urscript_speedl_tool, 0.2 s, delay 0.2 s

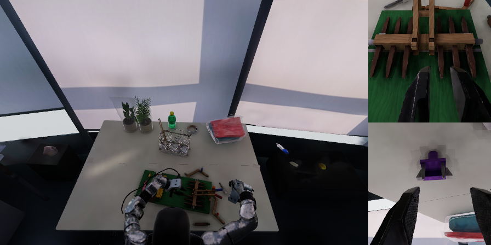R 336 1001 444, 17 88 45, -91 -3 42, 50. L 31 1001 395, 85 50 -15, -18 0 -98, 21. Camera 1073, 2 73 69, 100 -3 0

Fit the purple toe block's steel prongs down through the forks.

speedl(in_tool([0.008, -0.008, 0.013, -0.01, -0.04, -0.09]), a=5) # right
rq_move(95) # right
speedl(in_tool([0.000, 0.000, 0.000, 0.00, 0.00, 0.00]), a=5) # left
rq_move(189) # left
